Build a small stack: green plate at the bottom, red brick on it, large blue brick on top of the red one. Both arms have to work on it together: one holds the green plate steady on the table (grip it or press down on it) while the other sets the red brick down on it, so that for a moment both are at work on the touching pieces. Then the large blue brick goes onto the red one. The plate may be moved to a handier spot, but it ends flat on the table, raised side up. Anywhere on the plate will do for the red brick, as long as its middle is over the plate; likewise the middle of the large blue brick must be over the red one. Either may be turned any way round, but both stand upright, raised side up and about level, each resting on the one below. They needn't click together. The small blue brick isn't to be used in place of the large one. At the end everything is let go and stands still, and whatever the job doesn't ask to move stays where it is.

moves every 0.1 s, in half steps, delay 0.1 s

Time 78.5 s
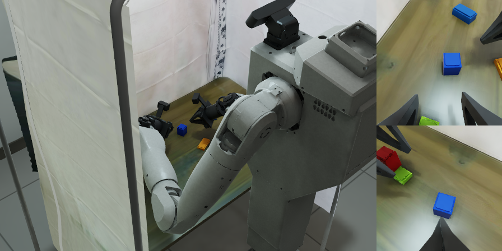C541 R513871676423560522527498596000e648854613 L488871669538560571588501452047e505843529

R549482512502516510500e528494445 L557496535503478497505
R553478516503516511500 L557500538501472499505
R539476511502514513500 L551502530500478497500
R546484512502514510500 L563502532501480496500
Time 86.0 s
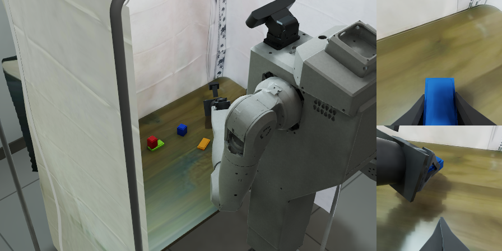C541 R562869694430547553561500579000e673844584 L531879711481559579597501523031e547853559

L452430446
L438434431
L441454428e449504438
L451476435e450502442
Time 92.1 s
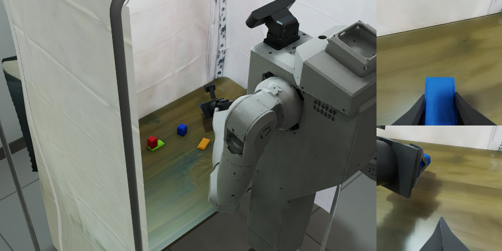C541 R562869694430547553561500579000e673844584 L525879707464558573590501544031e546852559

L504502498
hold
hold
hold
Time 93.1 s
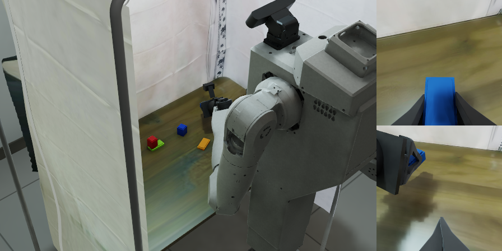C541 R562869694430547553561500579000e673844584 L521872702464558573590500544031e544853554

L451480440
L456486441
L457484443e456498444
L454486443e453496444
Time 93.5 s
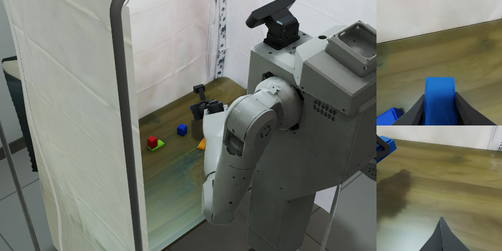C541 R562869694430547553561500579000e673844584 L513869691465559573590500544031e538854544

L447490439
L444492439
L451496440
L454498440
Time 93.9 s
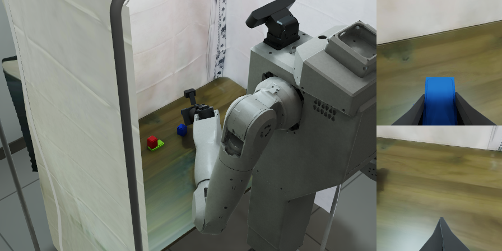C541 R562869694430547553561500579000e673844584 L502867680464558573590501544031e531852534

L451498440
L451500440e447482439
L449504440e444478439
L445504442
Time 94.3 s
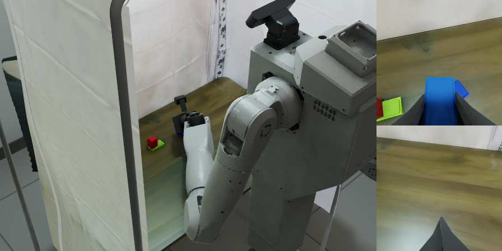C541 R562869694430547553561500579000e673844584 L494867669465559572590500543031e524850523

L446502449
L468504466
L478510477
L479512481e469484478
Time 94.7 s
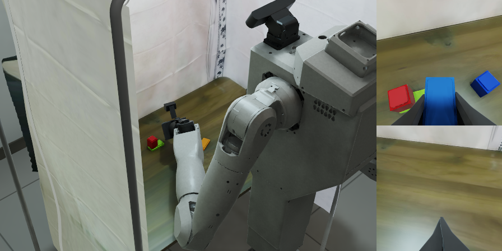C541 R562869694430547553561500579000e673844584 L485868661464559572590502544031e518846515

L476512484e468482479
L471512482
L472504489
L481502494
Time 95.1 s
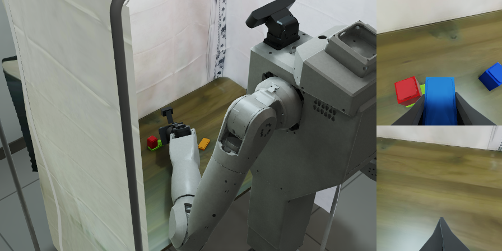C541 R562869694430547553561500579000e673844584 L482871658464560572590502544031e514844511

L487502494
L485504492
L487504494
L488502495e481490494
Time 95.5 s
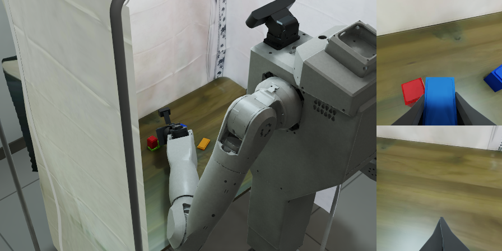C541 R562869694430547553561500579000e673844584 L480871657464559572590502544031e513843510

L493504496e481490494
L493502496
L492496500
L495494503
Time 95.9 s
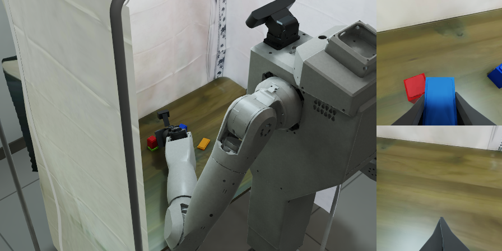C541 R562869694430547553561500579000e673844584 L480873656465560572590501543031e511842509

L495494503
L497494503
L497496503
hold
hold
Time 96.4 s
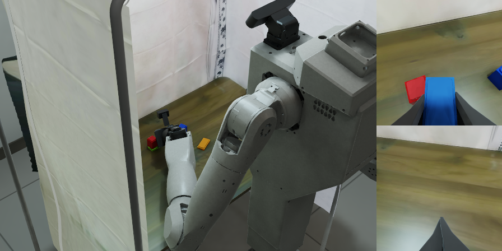C541 R562869694430547553561500579000e673844584 L479872657464559572590501543031e511842510

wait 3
L482502505
L469506510
L465504509
L469500507
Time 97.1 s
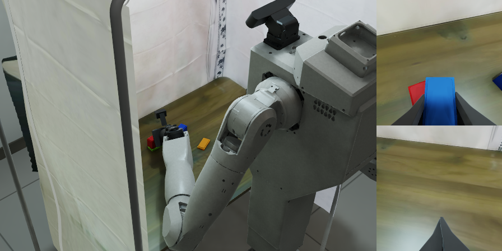C541 R562869694430547553561500579000e673844584 L474873658464559572590502544031e509842511

L479502508
L483502507
L485504505
L486504506
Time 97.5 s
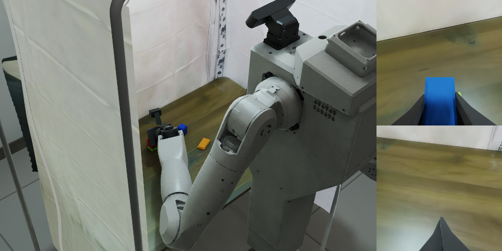C541 R562869694430547553561500579000e673844584 L471873659464559572590501544031e507842513

L488502505
L490504505
L493508502
L496508502
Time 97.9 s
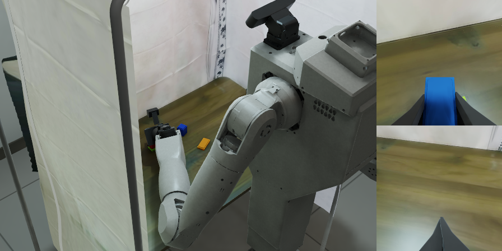C541 R562869694430547553561500579000e673844584 L469874660464559572590501544031e506841513

L500506500
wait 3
L504504498
L505508497
L505508497500500500526
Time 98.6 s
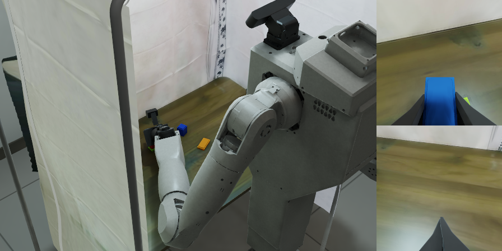C541 R562869694430547553561500579000e673844584 L468874660464559573590501544031e506841513

L504506498499500501526
L503506497499500501520
L503506497
L503504497
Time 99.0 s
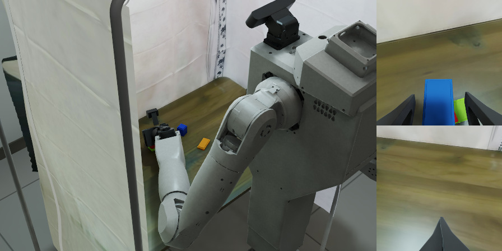C541 R562869694430547553561500579000e673844584 L469874660464558573590501544055e506841513

L503504497
L503504497
L503488497
L503472497
L505450494
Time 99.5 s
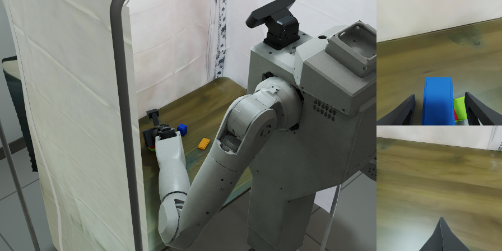C541 R562869694430547553561500579000e673844584 L470873659464559572590502544055e506841513

L504434490
L507424480
L513424474
L512456481
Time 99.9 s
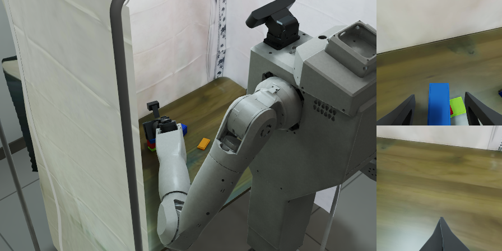C541 R562869694430547553561500579000e673844584 L470859656463558573590502544055e506840511

L507488493e490492491
L501506499e490494496
hold
L496494502
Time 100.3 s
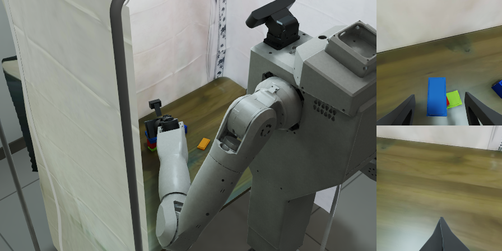C541 R562869694430547553561500579000e673844584 L472859655464559572590502543055e505839509

L496492502
L499496501
hold
hold
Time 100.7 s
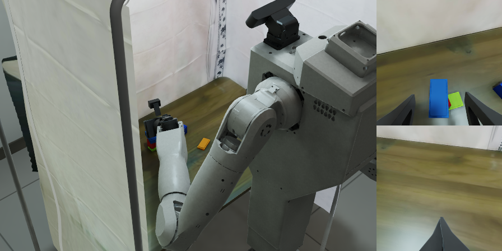C541 R562869694430547553561500579000e673844584 L471858655464559572590502544055e505839509

hold
hold
hold
hold
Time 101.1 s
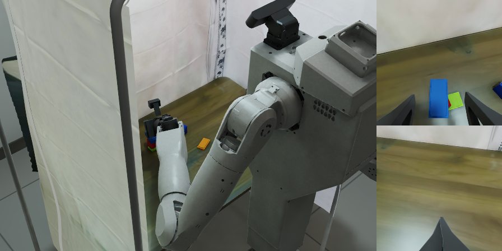C541 R562869694430547553561500579000e673844584 L471858655464559572590502544055e505839509

hold
hold
hold
hold
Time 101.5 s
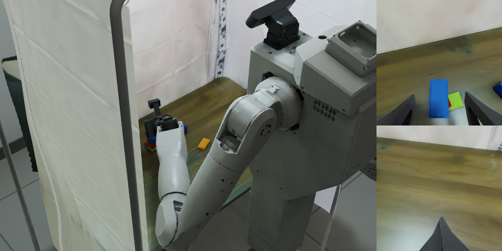C541 R562869694430547553561500579000e673844584 L471858655464559572590502544055e504839509

hold
hold
hold
hold
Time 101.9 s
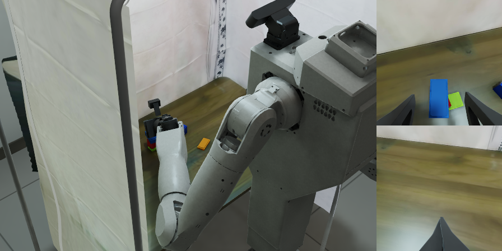C541 R562869694430547553561500579000e673844584 L471858655464559572590502544055e504839509

done
